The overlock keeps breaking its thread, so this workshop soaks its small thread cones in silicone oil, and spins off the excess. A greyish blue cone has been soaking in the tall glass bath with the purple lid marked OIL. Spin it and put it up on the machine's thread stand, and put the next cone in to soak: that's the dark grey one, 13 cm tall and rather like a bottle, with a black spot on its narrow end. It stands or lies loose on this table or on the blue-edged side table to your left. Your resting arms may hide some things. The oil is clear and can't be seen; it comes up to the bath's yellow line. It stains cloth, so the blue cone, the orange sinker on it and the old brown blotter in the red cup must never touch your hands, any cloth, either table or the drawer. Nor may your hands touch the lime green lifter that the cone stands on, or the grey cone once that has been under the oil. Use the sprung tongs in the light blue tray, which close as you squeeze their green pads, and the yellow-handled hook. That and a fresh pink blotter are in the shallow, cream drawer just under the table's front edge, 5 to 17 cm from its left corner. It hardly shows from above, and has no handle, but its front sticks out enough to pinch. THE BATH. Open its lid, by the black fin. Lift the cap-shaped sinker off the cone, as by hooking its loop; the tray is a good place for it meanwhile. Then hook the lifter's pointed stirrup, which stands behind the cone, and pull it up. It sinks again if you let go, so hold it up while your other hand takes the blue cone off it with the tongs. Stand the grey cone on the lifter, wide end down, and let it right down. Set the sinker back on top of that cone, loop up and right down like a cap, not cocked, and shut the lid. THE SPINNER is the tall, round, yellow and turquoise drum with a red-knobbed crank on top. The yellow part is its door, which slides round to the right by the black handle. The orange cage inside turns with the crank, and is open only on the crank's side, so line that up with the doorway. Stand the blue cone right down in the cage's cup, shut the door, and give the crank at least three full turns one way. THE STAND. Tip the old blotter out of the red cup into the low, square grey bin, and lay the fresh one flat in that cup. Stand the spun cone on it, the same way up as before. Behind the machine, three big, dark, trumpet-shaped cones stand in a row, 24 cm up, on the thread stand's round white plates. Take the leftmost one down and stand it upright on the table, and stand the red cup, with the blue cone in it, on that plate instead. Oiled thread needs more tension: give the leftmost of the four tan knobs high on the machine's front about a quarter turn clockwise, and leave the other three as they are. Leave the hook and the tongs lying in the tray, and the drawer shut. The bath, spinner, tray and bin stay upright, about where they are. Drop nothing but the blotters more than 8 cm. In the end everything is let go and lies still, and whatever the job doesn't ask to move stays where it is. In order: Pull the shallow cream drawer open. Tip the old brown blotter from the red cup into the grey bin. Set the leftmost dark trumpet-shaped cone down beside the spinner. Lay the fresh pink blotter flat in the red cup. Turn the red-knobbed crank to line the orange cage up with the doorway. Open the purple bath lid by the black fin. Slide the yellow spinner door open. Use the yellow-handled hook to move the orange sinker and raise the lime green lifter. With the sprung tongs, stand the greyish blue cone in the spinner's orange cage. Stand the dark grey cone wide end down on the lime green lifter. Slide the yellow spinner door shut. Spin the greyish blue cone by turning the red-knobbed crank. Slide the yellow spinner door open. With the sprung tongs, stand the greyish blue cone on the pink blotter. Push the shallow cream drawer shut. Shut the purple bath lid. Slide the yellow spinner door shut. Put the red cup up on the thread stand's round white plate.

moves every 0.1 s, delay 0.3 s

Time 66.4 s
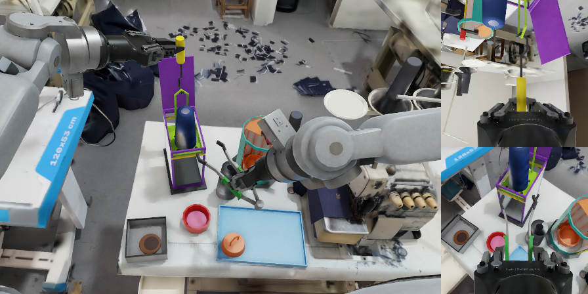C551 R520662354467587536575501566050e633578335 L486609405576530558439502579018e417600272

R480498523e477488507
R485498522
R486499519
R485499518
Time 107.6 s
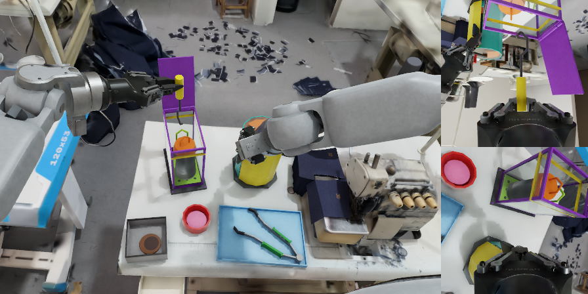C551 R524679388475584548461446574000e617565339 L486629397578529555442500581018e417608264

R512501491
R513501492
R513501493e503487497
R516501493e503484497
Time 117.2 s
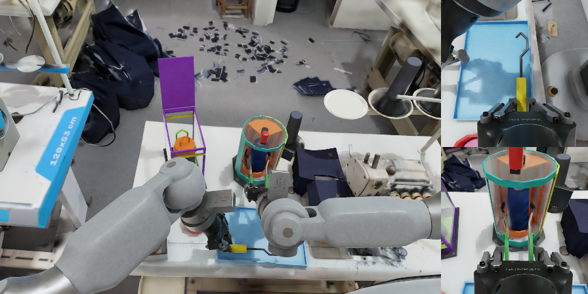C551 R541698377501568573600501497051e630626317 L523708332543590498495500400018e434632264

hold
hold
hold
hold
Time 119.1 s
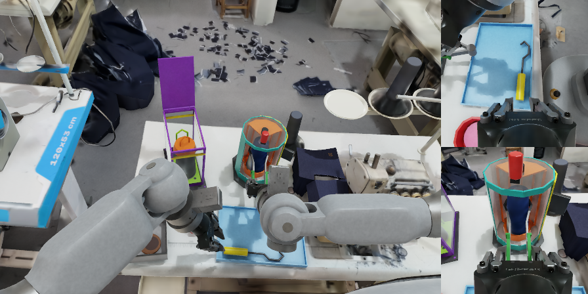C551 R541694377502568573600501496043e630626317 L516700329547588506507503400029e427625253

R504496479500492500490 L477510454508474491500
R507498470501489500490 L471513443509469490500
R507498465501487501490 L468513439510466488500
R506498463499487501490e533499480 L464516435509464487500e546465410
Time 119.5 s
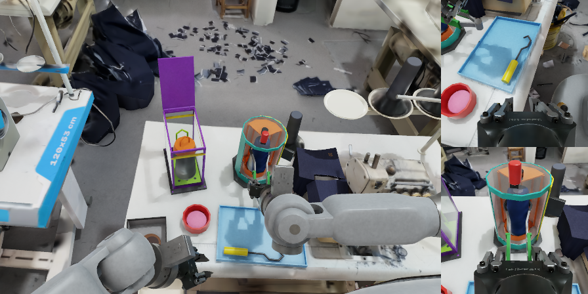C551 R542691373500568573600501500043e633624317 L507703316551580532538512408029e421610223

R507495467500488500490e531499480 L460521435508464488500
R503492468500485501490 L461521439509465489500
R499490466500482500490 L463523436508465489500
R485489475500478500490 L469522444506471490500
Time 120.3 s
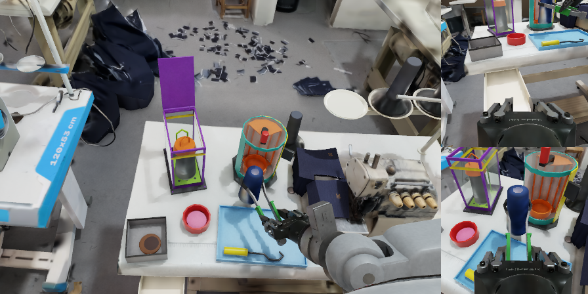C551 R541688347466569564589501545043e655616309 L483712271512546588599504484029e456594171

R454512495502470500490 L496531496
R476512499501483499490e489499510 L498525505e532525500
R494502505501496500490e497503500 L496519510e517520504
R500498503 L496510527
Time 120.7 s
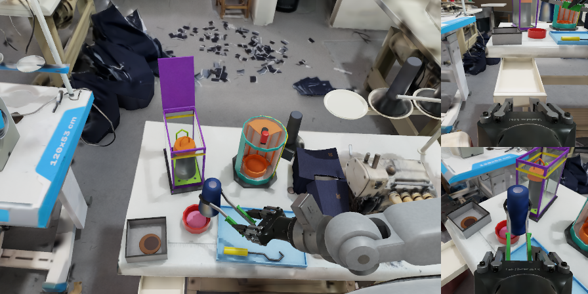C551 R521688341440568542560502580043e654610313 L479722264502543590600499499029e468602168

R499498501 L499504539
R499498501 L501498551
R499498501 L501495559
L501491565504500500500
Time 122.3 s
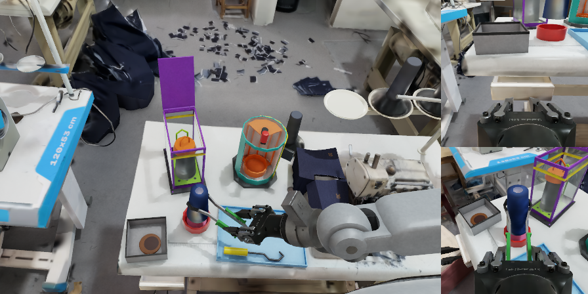C551 R518690341437568537552501585043e652610316 L478731312500545589600499501030e468628184

L500492508
L500493508
L500494507
L500496505
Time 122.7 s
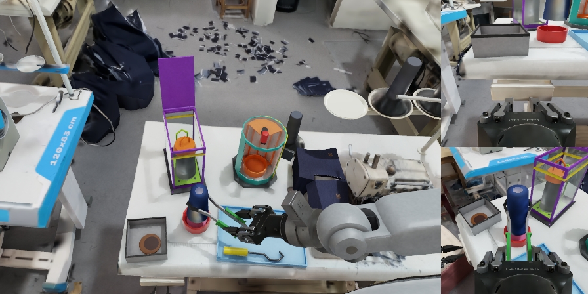C551 R518690341437568537552501585043e652610316 L478730314500545590600499501030e467629185

L500496505
L500496505
L500496505
L500496505
L500496505
L500496505
L500496505
L500496505
L500496505
R499506500 L500486493501501500471
R499512500 L500476482501501500471
R500516499 L492460482501505500481
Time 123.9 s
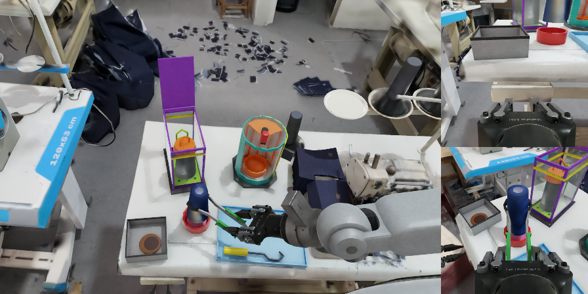C551 R518690341437568537552501585043e652610316 L478730314500544590600499501030e467628185

R501516498 L485451485500510500500
R500515499 L478440499501513500500
R500514499 L480438503501515500500
R500512499 L480438511501516500500
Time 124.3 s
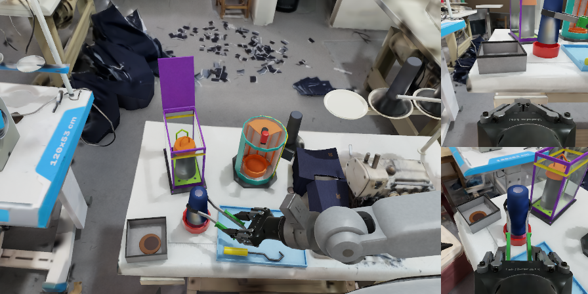C551 R518694341437567538552501585043e651611315 L476717310505542591600498495000e461618180

R501512499 L481440516501515500500
R500508499e499507496 L484446528501514501500e469469517
R500504499e500505496 L487454536500513501500e473483522
L489462549501511500500
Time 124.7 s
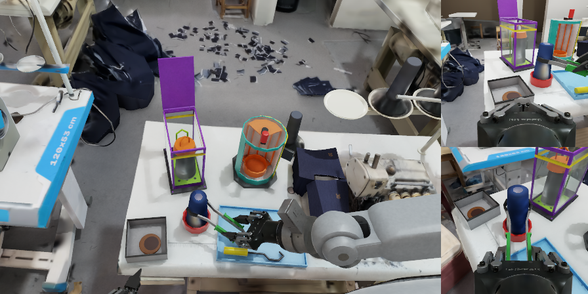C551 R518698341437568538552501585043e650613315 L468690314525539589597498474000e441598182

L491471556501509501500
L491480560500507501500
L493484562500505501500
L493487562499505501500e475506558
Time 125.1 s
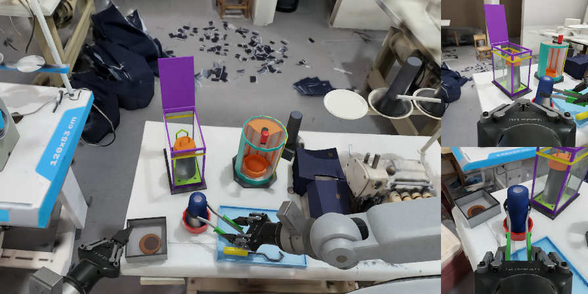C551 R517699341436568537552502585043e650615314 L464671332541537584590498457000e427591194

L493488562499505501500e477499563
L491487563500505501500
L491490558499505501500
L489497536
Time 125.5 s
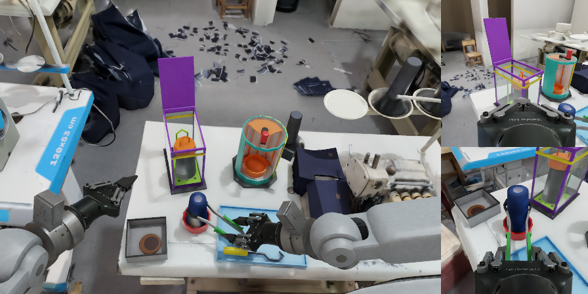C551 R517700341437568537552501585043e650615314 L463661358549535580586498449000e416594216

L489496540499502501500
L493492554499504500500
L490482568501504500500
L489483568500504500500
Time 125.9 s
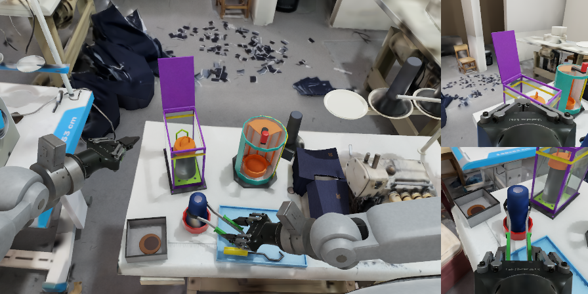C551 R517700341437568537552501585043e650615314 L462655379554535576582499442000e411595239

L489487567499503499500
L489487567499503499500
L489488566499503499500
L488488566499503499500
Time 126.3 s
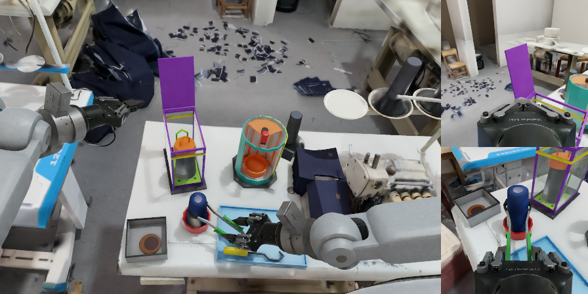C551 R517700341437568537552501585043e650615314 L462647405561534571576501435000e419612261

L489498539
L488507512497498499500
L491514498496498500500
L497507499
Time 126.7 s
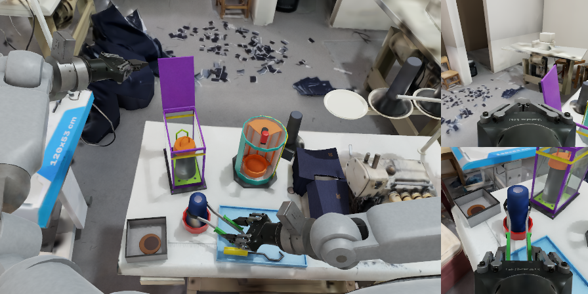C551 R517700341437568537552501585043e650615314 L461638430567533567570502429000e431611290

L499505499
L498506498
L498505498
L499504499
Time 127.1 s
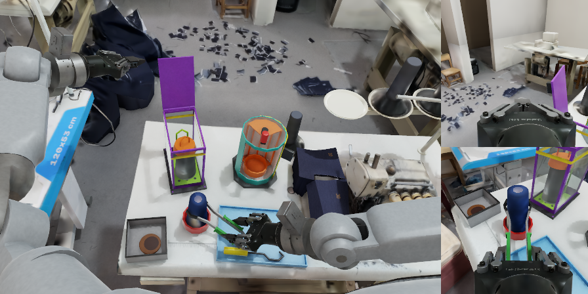C551 R517700341437568537552501585043e650615314 L459639432566534567572500430000e433610294

hold
hold
R500500500501500500509
hold
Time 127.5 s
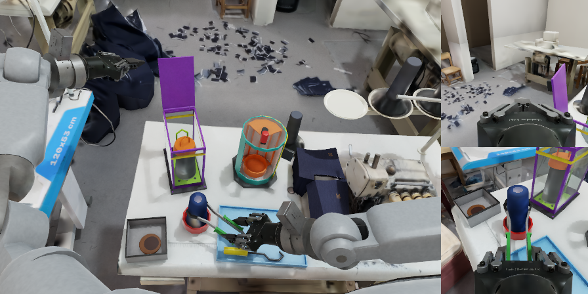C551 R517700341437568537552501585043e650615314 L459640431565534567572500430000e433610294

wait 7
R500493500 L512499502
R500486500 L525497503
R500475502 L535494501
R500468503 L536491499
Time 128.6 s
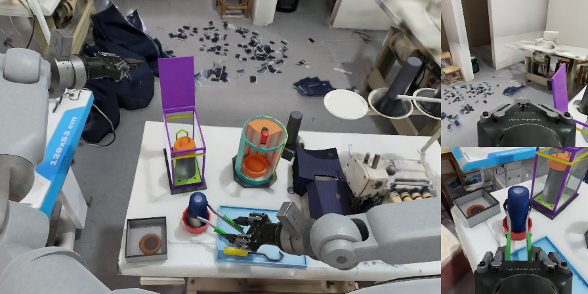C551 R518699341437568538552501585044e650614314 L459641432565535568572499431000e433610293

R499464503 L526488480
R499465502 L518484462
R501465502e508490499 L511488453
R503466502e509488499 L517491452
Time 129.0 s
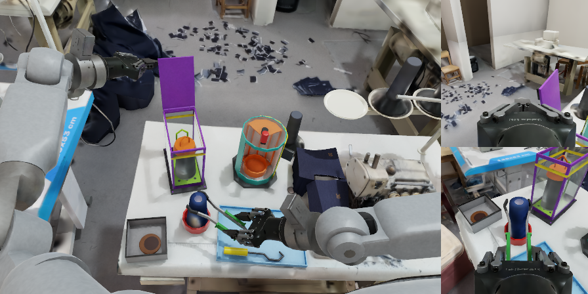C551 R518690340437568538552501585044e652611314 L471640431565535568572499431000e432613290

R521479500500495499500 L519502451e486507454
R538492498500490498500 L518508451e488506455
R552516503499491496500 L516517454
R553531504498491495500 L513521458
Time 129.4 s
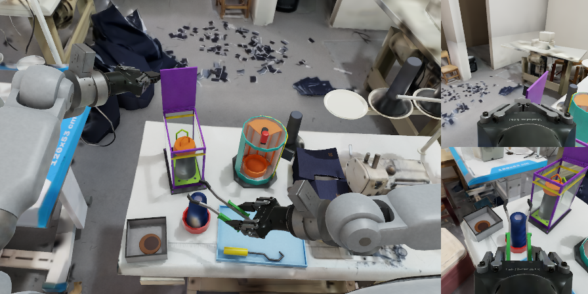C551 R519678340436568536550501587044e657606314 L475638413564535568573499432000e424616272

R545548509498494494500 L512529464
R534557514498497493500 L510534468
R519556509498499495500 L507534476
R510550506499499498500e490524500 L504532483
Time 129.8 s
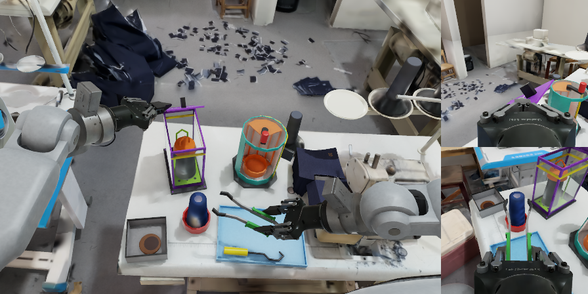C551 R537685339434571525537501593044e668597307 L480647396565535568572499431000e421617255

R505536501e493521497 L502523492e507512493
R503524502 L501520495e507511496
R499514503 L499513498
R500513502 L498514498
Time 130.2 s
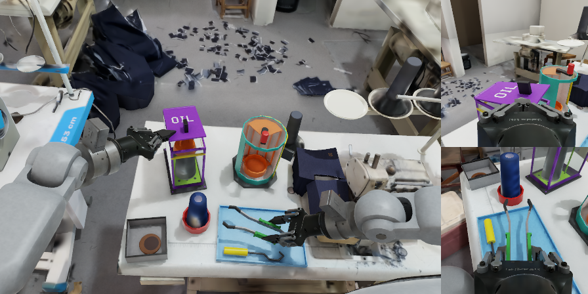C551 R544705342437575522534500594044e666601307 L483660387565535567572500430000e421619248

R501508501 L491504496
R501503500 L483491495
L474481496
L474477496
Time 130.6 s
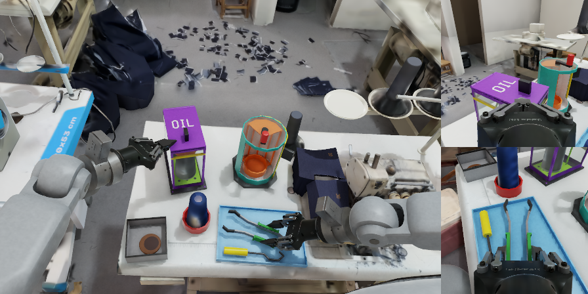C551 R544711343437575522534501594044e664605307 L483666385566534567572499430000e423621246

L485485498
L496494500
L501499499
L501499499
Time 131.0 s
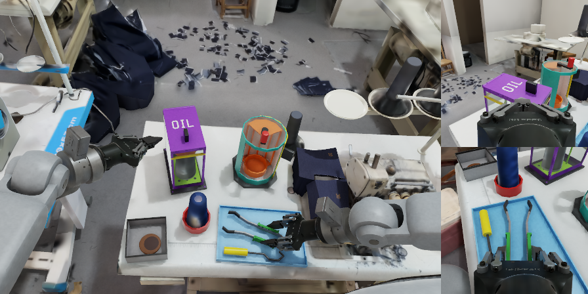C551 R544712343438575522534501594044e664605307 L474660383565535567572499431000e419616244

L501498499
hold
hold
hold
hold
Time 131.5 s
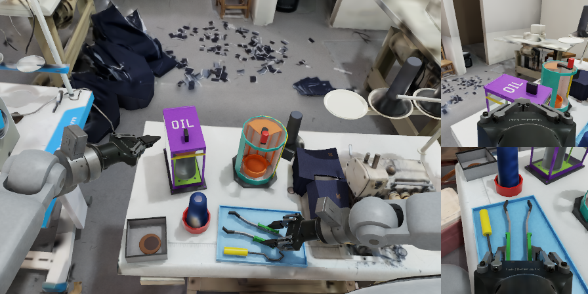C551 R544712343438575522534501594044e664605307 L474660383565535567572499431000e419615243

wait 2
R500500500500500500540 L513500496500505507500
R500500500500500500540 L526499491499510515500
R500495500500500500540 L548493489499514522500
R500490500500500500522 L561490488499517527500
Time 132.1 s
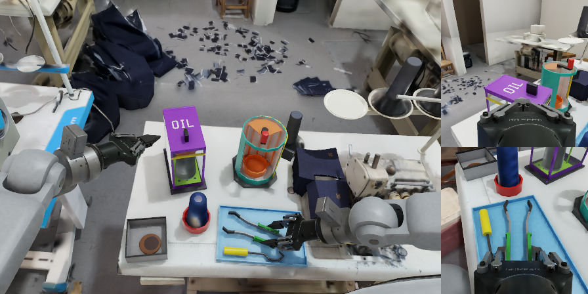C551 R544712343438575522534501594049e664605307 L474660383565536566571501430000e419615244

R500478500500500500511 L573485492501517526500
R500467500 L575483499503515523500
R477471507502498505500 L573485500503513519500
R456481512504495510500 L567484503503511517500
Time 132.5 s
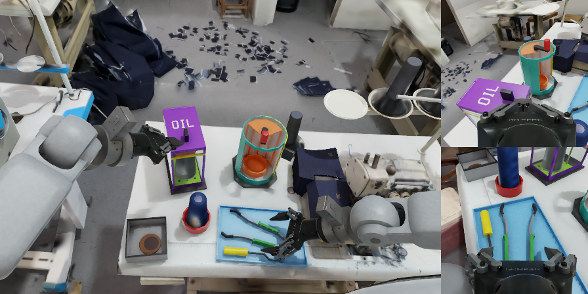C551 R544710342438576521534501594093e665604307 L492659379560561553553520417000e417611255

R442495514504493512500e471529513 L556488503503509514500
R440506516504493511500e464537512 L544492504503507514500
R437511517504494512500 L539499505503507518500e523375575
R437511517504494512500 L544499508504508522500e551371580
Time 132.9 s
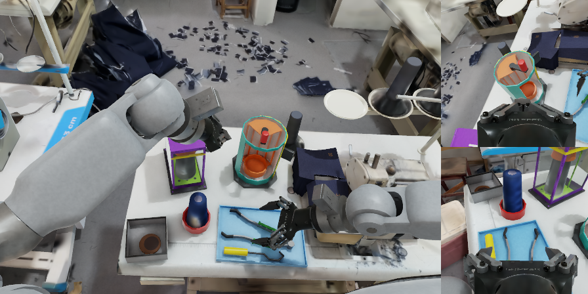C551 R532700345430569520529501596095e661605310 L521653380551573545531533411000e424607280

R465509511502497506500 L551506515508511528500e586373583
R492505506e492509499 L553513523512514532500e616387574
R502502503e502504496 L544528527514516530500e613438552
L534540529514515524500
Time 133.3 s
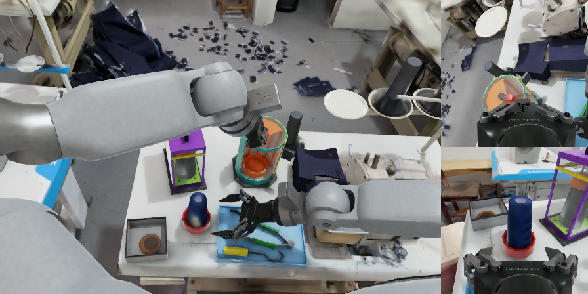C551 R508702350418555516519500598095e646617315 L542652380543580541514539409000e433574305

L520543524509509515500
L513537520505505508500
L502533523503502504500e528514508
L500532521e521516506
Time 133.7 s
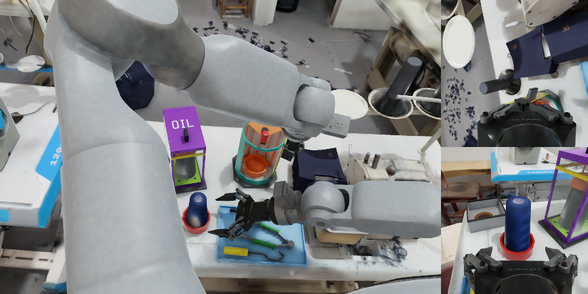C551 R507703351418555517520500598095e644619315 L562664388522585548477552418000e472550327

L496518516
L497505508
L500498504
L501498503
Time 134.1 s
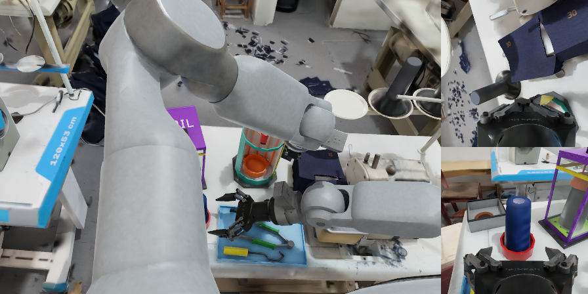C551 R507703351418555517520500598095e644619315 L564677394519585549471553420000e483556331

L501498503
L500498503
L500499503
hold
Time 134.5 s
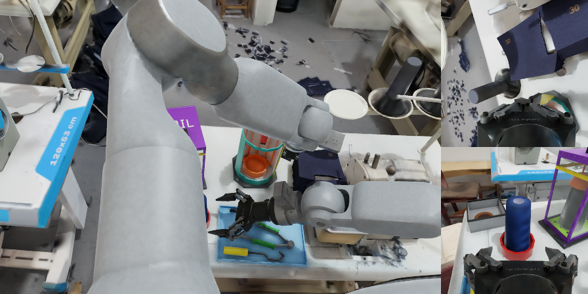C551 R507703351418555517520500598095e645619315 L563678395519585550471553420000e484557331

hold
hold
hold
R496505500
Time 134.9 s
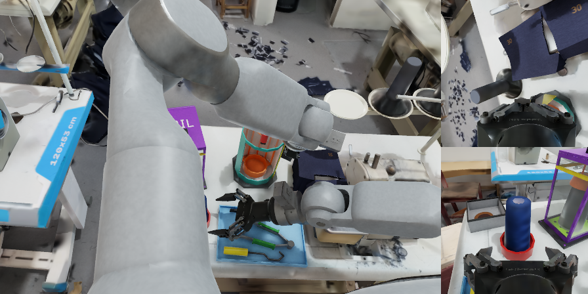C551 R507703351418555517520500598095e644619315 L564678396519584550471554421000e484557331

R491510501
R486512501
R486513502
R487512502
R487510502
R486509502
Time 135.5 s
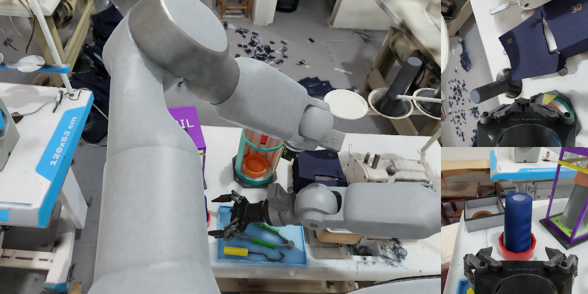C551 R503707352418555517520500598095e640621315 L564678396519584550471554421000e484557331

R485509502
R491506500
R496502499
hold
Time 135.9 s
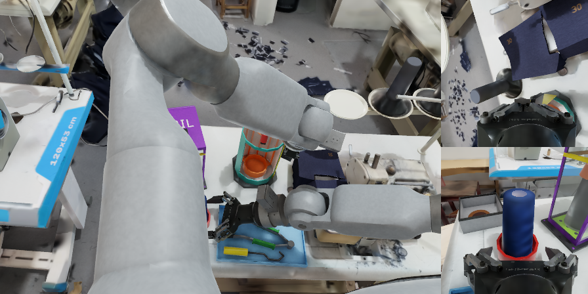C551 R498711353418555517520500598095e635624316 L564678396519584550471554421000e484557331

hold
hold
hold
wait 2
L497499492
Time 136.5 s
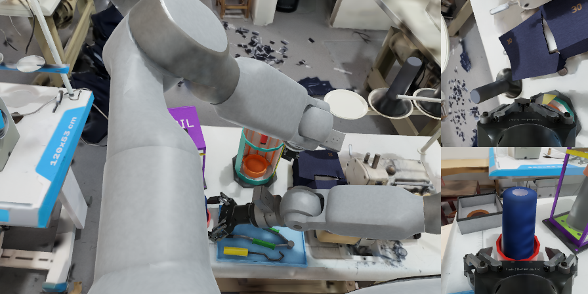C551 R497712353418555517520500598095e633625316 L564678396519584550471554421000e484557331

L493499484
L491501480
L492500481
L493500483
L493500486e500489498
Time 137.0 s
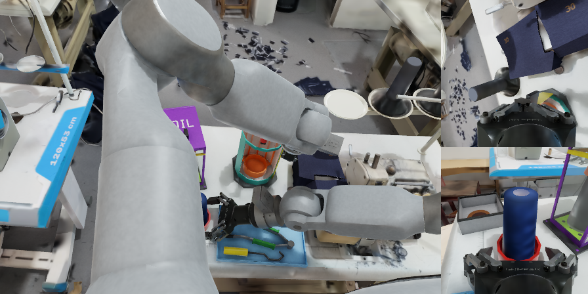C551 R497712353418555517520500598095e633625316 L562678393519584551471554421000e482557331

L493500488e502487498
L491501489
L491502488
L489502489
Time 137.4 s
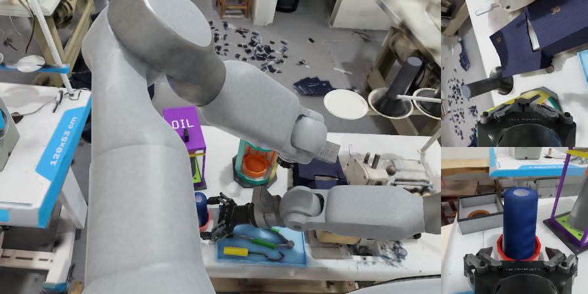C551 R497712353418555517520500598095e633625316 L559677388519584551472554421000e479554330

L488501491e500488497
L488501491e502486497
L482500490
L477502488
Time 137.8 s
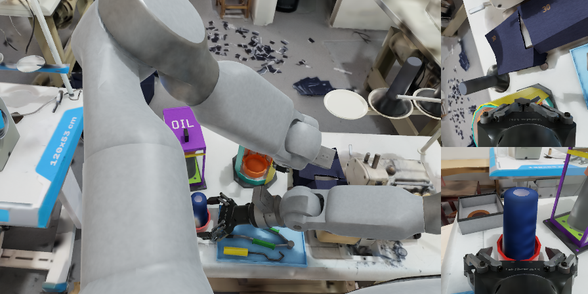C551 R497712353418555517520500598095e633625316 L555678385519584551472554421000e477552329

L466502491
L462501494e480486491
L460501503e483485490
L462501509
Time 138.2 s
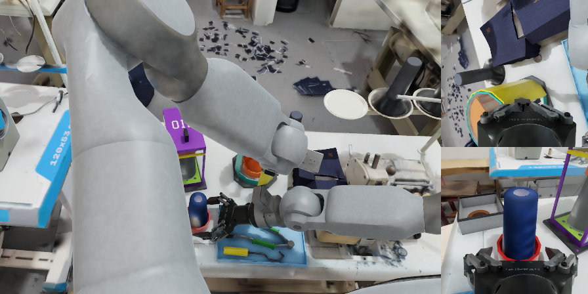C551 R497712353418555517520500598095e633625316 L547677382519584551471554421000e474548327

L469501512
L477500513
L485499512
L487499512
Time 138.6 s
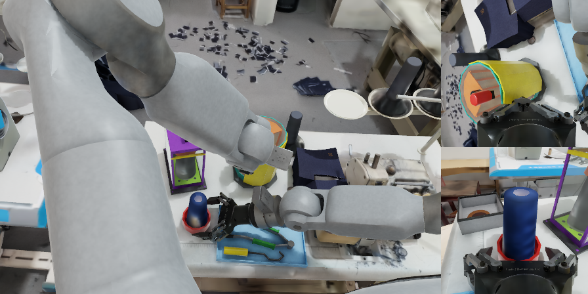C551 R497712353418555517520500598095e633625316 L533678383520584550471554421000e466543323

L493499507e502496500
L496499503e503497500
hold
hold
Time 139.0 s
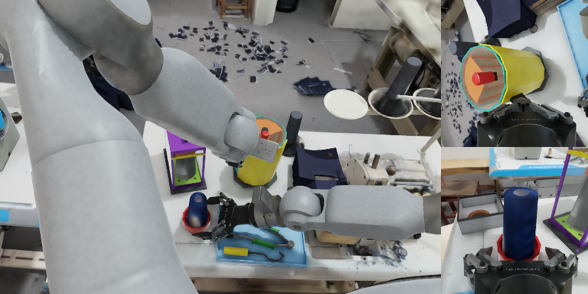C551 R497712353418555517520500598095e633625316 L527678387519584550471554421000e464542322

hold
R500500500500500500460 L500496495
R500500500500500500460 L501492490
R500500500500500500460 L502482488
